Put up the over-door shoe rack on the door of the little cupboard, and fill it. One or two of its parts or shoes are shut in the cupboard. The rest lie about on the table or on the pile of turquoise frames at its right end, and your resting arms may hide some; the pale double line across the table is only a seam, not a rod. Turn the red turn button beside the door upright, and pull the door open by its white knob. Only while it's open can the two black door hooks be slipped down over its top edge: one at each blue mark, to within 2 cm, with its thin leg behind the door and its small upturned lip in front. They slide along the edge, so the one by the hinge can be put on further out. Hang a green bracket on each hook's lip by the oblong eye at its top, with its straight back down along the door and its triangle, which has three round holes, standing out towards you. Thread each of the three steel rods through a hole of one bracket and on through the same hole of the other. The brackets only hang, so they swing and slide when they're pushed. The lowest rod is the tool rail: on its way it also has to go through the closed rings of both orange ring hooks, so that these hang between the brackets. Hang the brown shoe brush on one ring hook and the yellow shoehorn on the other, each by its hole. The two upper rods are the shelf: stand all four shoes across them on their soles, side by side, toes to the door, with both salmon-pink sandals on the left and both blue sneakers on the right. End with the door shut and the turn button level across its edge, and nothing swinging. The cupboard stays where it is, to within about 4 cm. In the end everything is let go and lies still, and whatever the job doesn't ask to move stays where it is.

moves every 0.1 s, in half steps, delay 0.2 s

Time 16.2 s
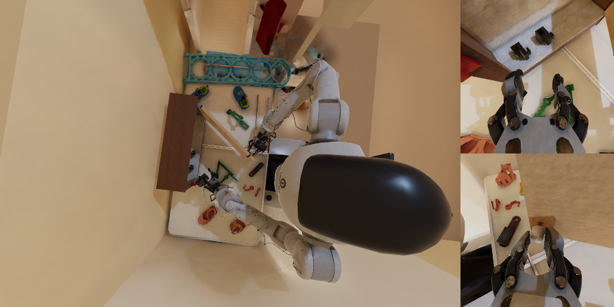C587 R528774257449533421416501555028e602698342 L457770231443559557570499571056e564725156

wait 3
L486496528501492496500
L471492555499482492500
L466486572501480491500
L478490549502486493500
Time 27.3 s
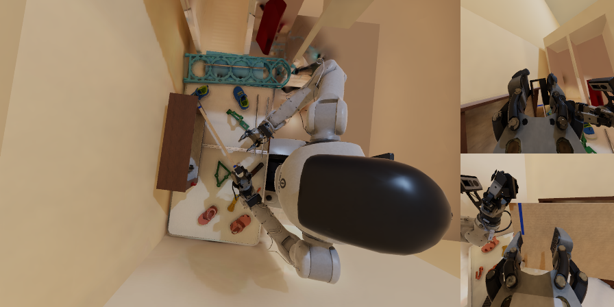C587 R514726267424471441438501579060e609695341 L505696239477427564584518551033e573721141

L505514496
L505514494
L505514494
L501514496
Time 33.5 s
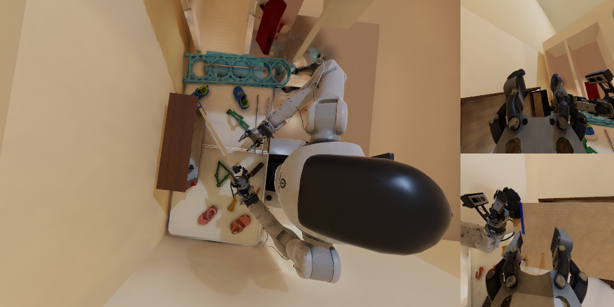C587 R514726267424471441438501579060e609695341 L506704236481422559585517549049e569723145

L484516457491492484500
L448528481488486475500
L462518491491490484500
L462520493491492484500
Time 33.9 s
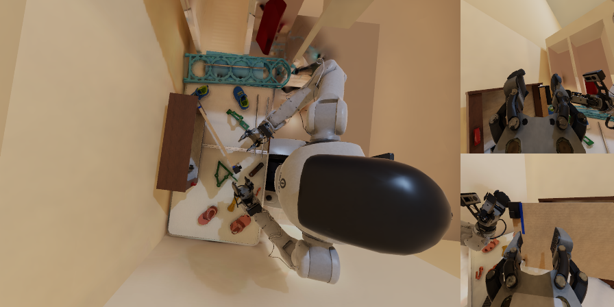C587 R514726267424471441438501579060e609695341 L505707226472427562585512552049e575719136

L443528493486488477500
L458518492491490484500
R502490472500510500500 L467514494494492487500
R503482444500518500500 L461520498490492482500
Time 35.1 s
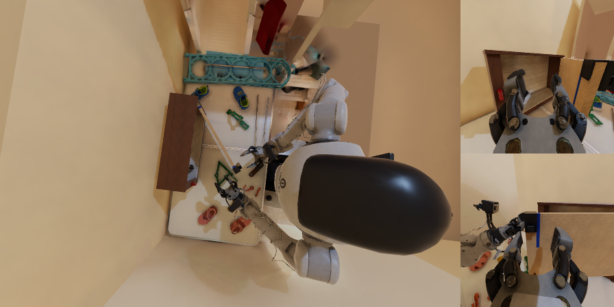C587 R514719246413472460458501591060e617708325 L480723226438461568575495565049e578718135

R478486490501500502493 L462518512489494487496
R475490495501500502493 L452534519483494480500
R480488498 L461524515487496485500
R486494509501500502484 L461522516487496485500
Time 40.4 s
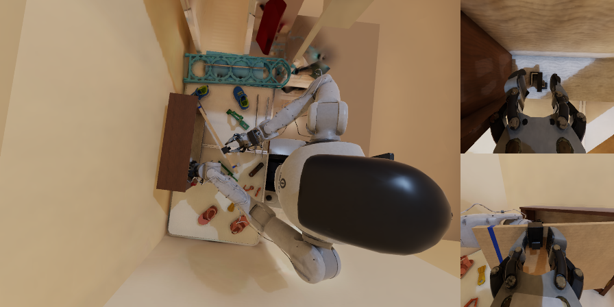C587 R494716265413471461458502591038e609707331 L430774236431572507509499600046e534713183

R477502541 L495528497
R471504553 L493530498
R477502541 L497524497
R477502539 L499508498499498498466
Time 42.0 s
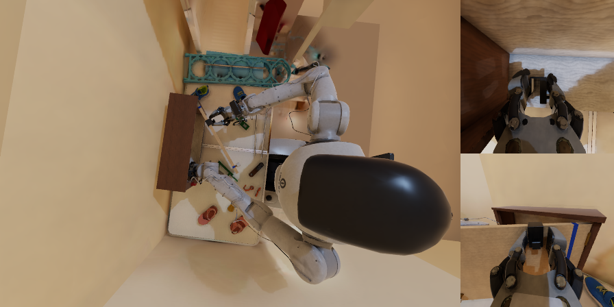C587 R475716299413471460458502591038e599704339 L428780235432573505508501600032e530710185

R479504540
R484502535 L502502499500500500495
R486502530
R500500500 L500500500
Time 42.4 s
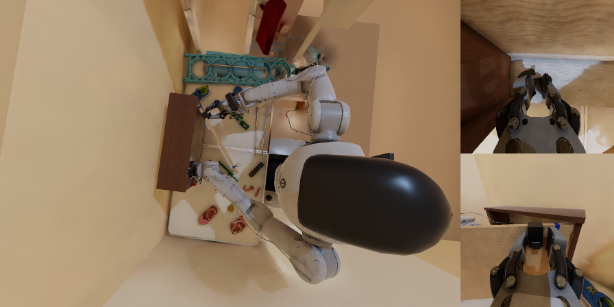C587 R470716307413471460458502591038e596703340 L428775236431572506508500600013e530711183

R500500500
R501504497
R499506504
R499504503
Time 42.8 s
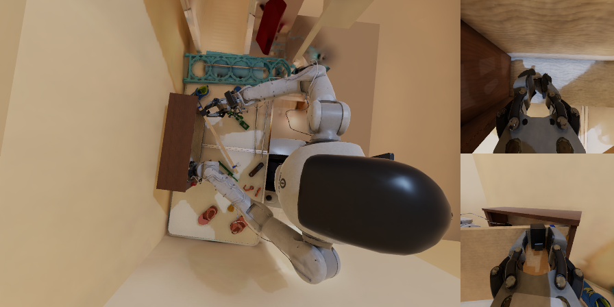C587 R470715308413470461458502591038e595703340 L429775236431572506508500600013e530711183

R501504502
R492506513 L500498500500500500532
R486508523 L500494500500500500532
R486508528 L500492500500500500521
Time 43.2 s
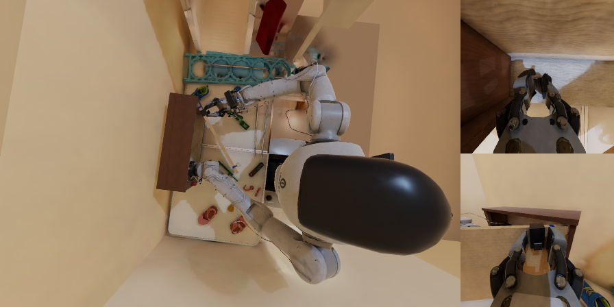C587 R469715309413470460458502591038e595703340 L429775236431573506508500600018e530711183

R492506515 L500496500500500500505
R493506513
R493506513
R492506515
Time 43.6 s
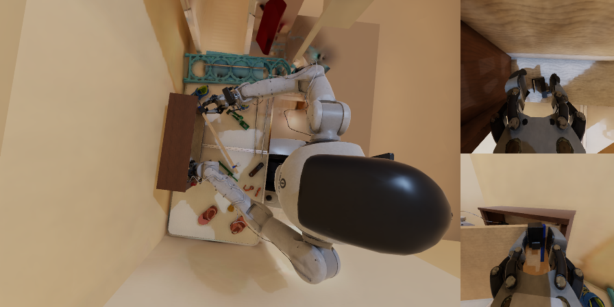C587 R467715313413471460458502591038e593704340 L429774236431573506508500600044e530711183

R492506513
R493508513
R493506513
R496506508
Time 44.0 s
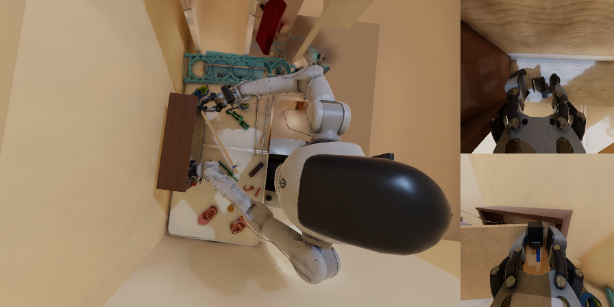C587 R466716316413471460458502591038e592704340 L429774236431573506508500600044e530711183

R499506503
R500506500
R499506498
R499504498
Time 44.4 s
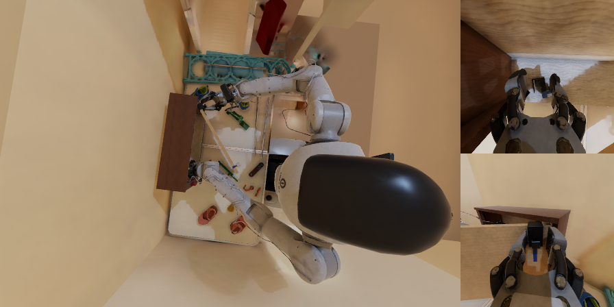C587 R465716317413471461458502591038e591704340 L429774236431573506508500600044e530711183

R500506500
R500506500
R500506500
R502506499
R502506499
R499504498
R499504498
R502504499
R502504499
R500504500
R500504500
R500504500
R500504500
R500504500
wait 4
R505500496 L504508499501488502500
R511498494 L506518498503478501500
R536498508 L508524506502486499500
R557498522 L503522503
R562502524 L498518501
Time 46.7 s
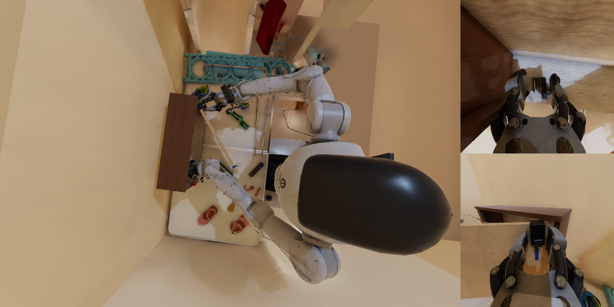C587 R467716317413471461458502591038e593703340 L429776236430572500500500600044e531710186

R547502517 L499512503
R523502507 L499518503
R507500502 L497526503
L501518502501500497468
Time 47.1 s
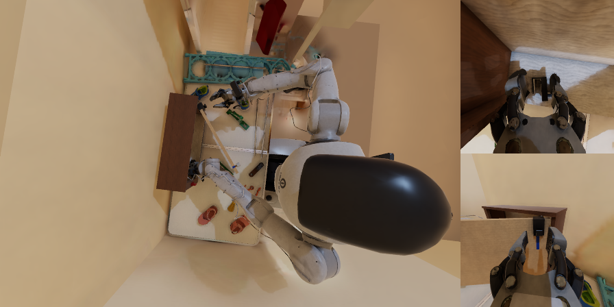C587 R477716320413471461458502591038e599697344 L429780235430571499498500600044e531709189

L501506502501500497468
L499498504500502500479
L499498503500500500480
L499498503500500500480
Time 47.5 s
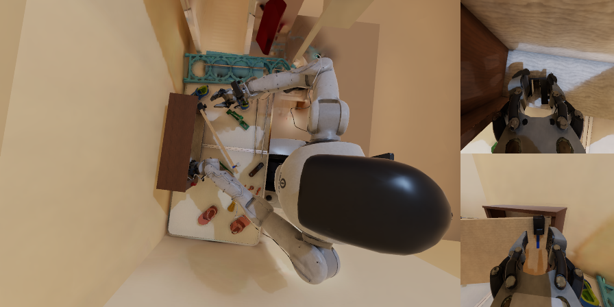C587 R477717321413471461458502591038e599696344 L429783235431572499499500600032e530708191

L499498503500500500480
L499488503
L501478502
L499476503
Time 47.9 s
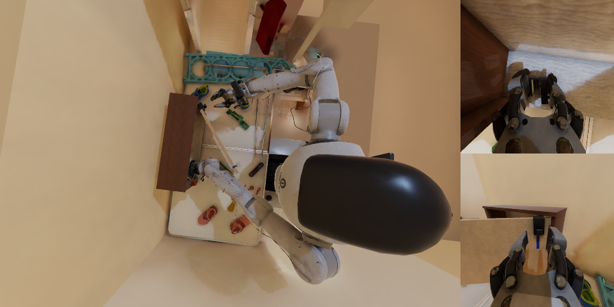C587 R477716321413471461458502591038e599696344 L429783235431572499499500600032e530708191

L501482502
L500484500
L500484500
L500486500
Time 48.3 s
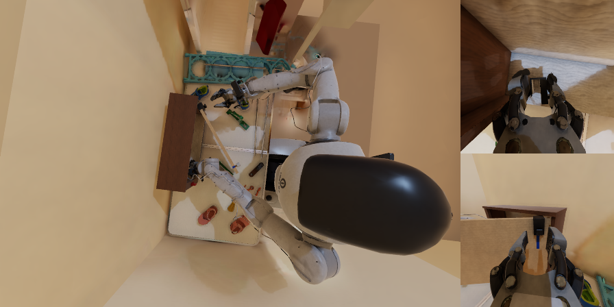C587 R477716321413471461458502591038e599696344 L429779236431572499499500600032e530709189

L501486502
L500492500
hold
hold
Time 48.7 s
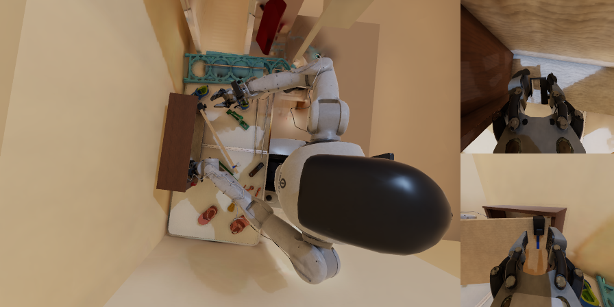C587 R477716321413471461458502591038e599696344 L429776235431572499499500600032e531710187

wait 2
L513488508502516508490
L524474516504530513490
L532472515503536516490
L530468516504536518490
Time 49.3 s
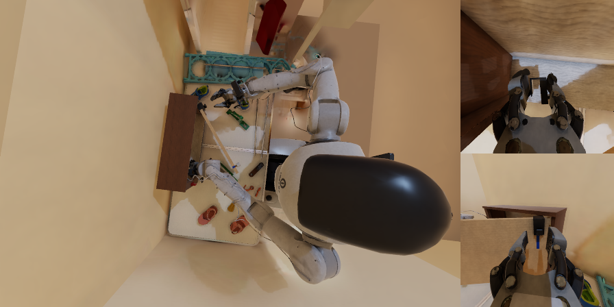C587 R477716321413471461458502591038e599696344 L430774237428570505506499600032e532712183

L533466513506532519490
L534464508509530520490
R505508488488498489500 L537462505514528523490
R509516474475496481500 L538458501514526525490
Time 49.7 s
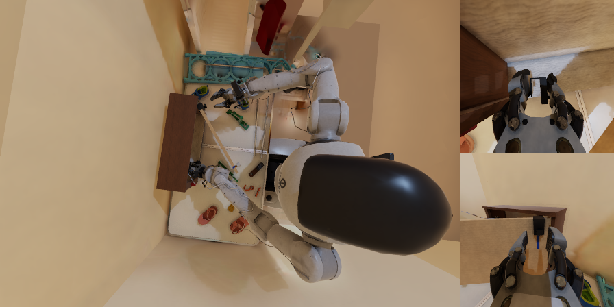C587 R477716321413471461458502591038e599696344 L435767240423559526531498595032e540719169

R514522464472492479500 L541460497516524524490
R514524464472492479500 L541458496519522526490
R514524466472492477500 L539458490521518527490
R514524464471492480500 L536456487521514527490
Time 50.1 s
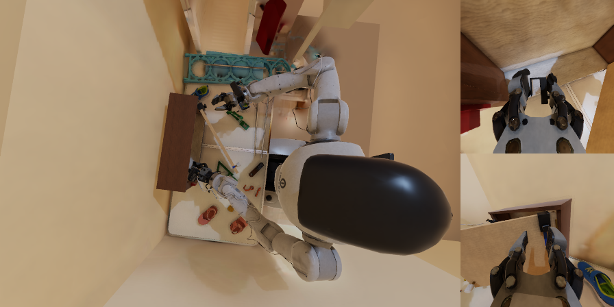C587 R478719317411475463457522588038e601695344 L442757241421540547549496587032e548721156

R514524464471494480500 L537454484521514527490
R514524464470494478500 L538452486523514526490
R514522464470492478500 L538450482523512526490
R514522464472492479500 L539446484523512526490
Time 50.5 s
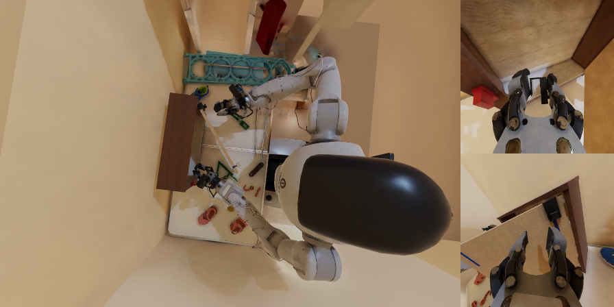C587 R481723310409480464459546578038e603695344 L449746240422514561560494580032e555722146

R514522464472492479500 L536444482523512526490
R514522466472492479500 L536442482523510526490
R510514478484496488500 L521466487513506515490
R510514478484496488495e506506494 L522466489513506515490
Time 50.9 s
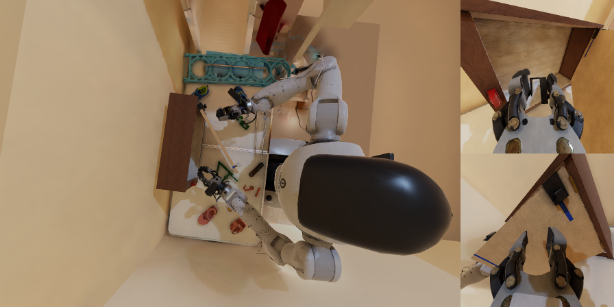C587 R483727304408486463464568564038e604694344 L457734238427488568569494572032e560721141

R510518472476494483495 L529444485520506523490e516500497
R510512478482494489500 L521464487513504515490e513502500
R510512478484496488500 L521464487515504514490
R511518474478496484500 L531444486522506522490
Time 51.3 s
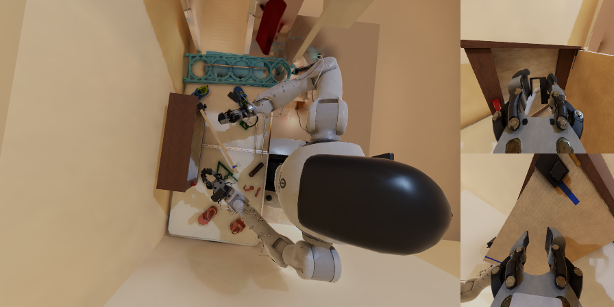C587 R485730300408490462470579553034e605694343 L462724236434471569573495568032e562720139

R511516474481494487500 L524460488514504517490
R509514476482494489500 L526464490513506515490
R509514474479494486500 L536448489519508521490
R507510477481496487500 L529458491516506516490
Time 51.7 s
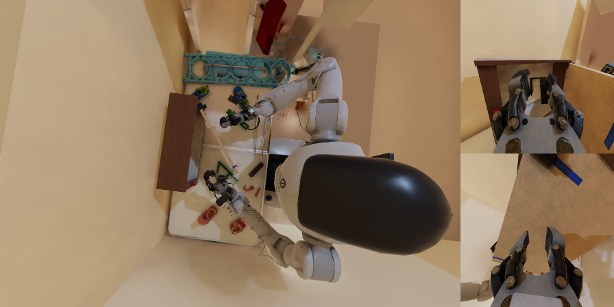C587 R486733296408494461476588541033e605695343 L468715233441454567576497565032e563720139

R506508479484496488500 L534464495513506515490
R507512477481494487500 L547454498515508520490
R507512477482494489500 L550456499516510518490
R507510477482496489500 L555468508511510513490
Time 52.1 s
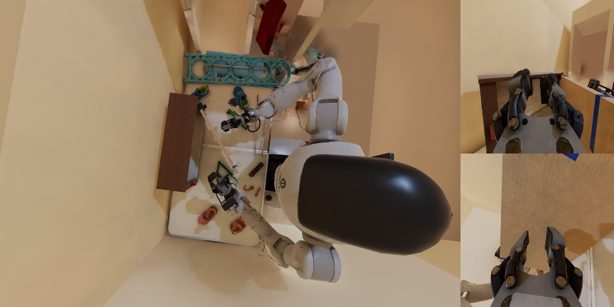C587 R488736292409497459485595527033e605695343 L475705232451440563579500561032e563720139

R507510477481496487500 L564476516506510511490
R507510477482494489500 L564480517505508509490
R505506484489496493500 L543486511504506505490
R503506489492498494500 L537494511501504502490
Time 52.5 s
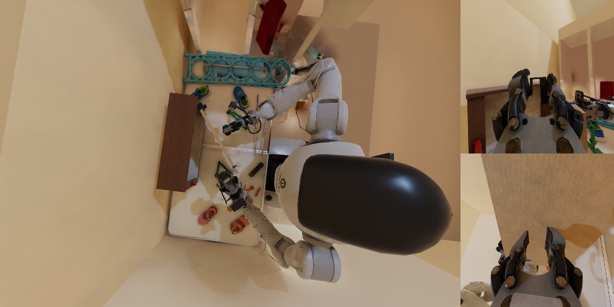C587 R489739288410500456493599514033e605696343 L487698234462431562583505555032e565720138

R505506488489498493500 L535498512499504503490
R504506486490498495500 L534500514
R503504489492498496500 L526498511501504502490
R501504491494498495500 L523498507
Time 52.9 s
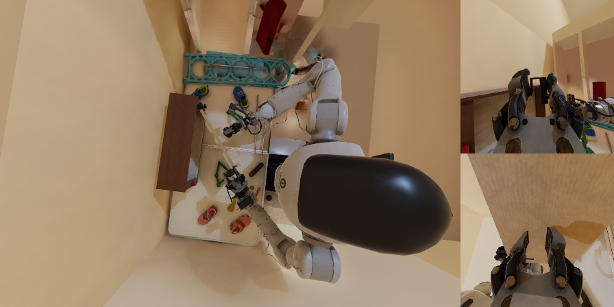C587 R490740286411501455498600506033e605696343 L495697237466430563585506553032e567720137

R502504493495498497500 L517498507
R502500493 L514500506498502501490
R500502494497498497500 L514500506
R501504496497498497500 L514498504
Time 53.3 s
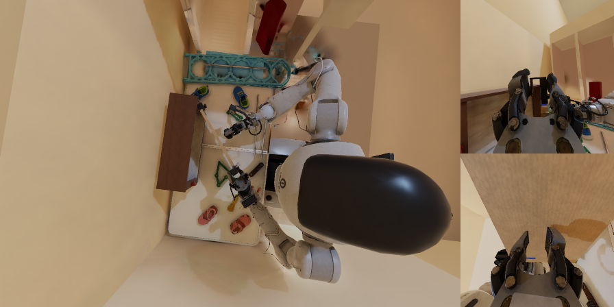C587 R491741284411501454500600502033e605697342 L500697239468430564586507551032e569720137

R502500493496498499500 L514500506
R501500496 L509500503
L504500501
hold
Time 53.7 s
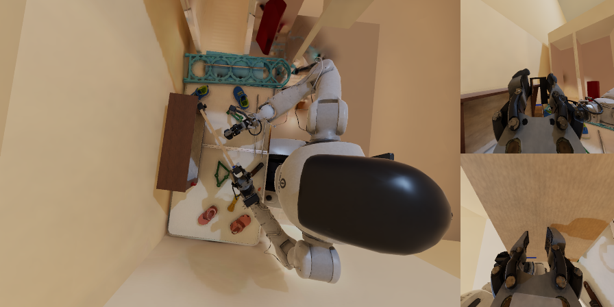C587 R491741283411502454502600500033e605697342 L502697240468430564586508551032e569720137

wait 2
L499504503
L498508507
L496510508
L494510506
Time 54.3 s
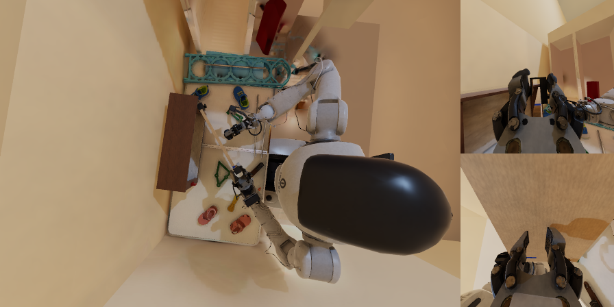C587 R491741283411501453502600500033e605697342 L503697240468430564586508551032e570720137

L494512506
L495510506
L496510508
L496512508
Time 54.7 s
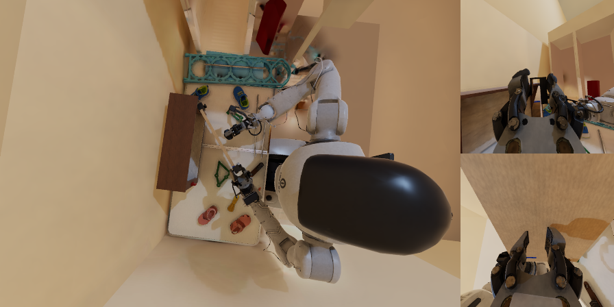C587 R491741283411501453502600500033e605697342 L502699241468430564586508551032e569721139

L495510506
L494510502
L494510500
L494510502
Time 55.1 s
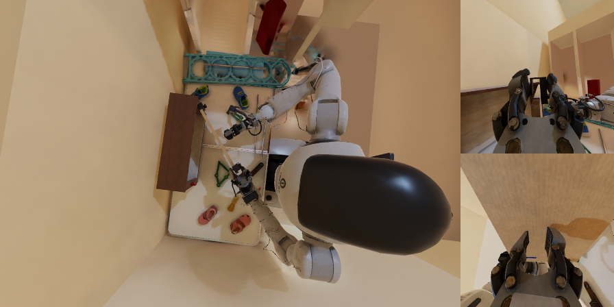C587 R491741283412501453502600500033e605697342 L501701242468430564586508551032e568721140

L494510502
L496514501
L496510501
L496510501
